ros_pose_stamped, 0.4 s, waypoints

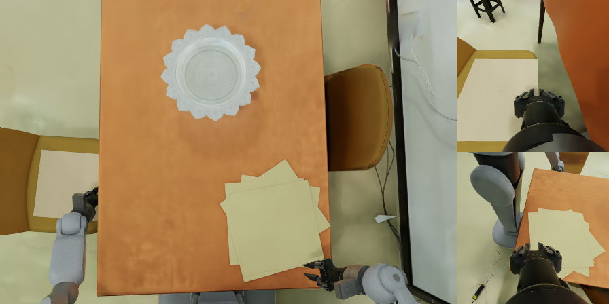R 181 -278 100, -5 46 -89, 99 17 3, 26. L 453 485 -274, 47 -5 -88, -8 -100 2, 16. Camera 443 5 1301, 10 -3 -99, -1 -100 3
right_pose: {position: {x: 0.1812, y: -0.2779, z: 0.1004}, orientation: {x: -0.624, y: -0.745, z: -0.164, w: 0.173}}
right_gripper: {position: 0.0265}
left_pose: {position: {x: 0.4527, y: 0.4853, z: -0.2743}, orientation: {x: 0.969, y: -0.038, z: 0.244, w: 0.018}}
left_gripper: {position: 0.0165}

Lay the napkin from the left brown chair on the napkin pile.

right_pose: {position: {x: 0.2239, y: -0.3869, z: 0.1304}, orientation: {x: -0.658, y: -0.706, z: -0.185, w: 0.183}}
right_gripper: {position: 0.0273}
left_pose: {position: {x: 0.4510, y: 0.4855, z: -0.2703}, orientation: {x: 0.970, y: -0.038, z: 0.241, w: 0.017}}
left_gripper: {position: 0.0000}
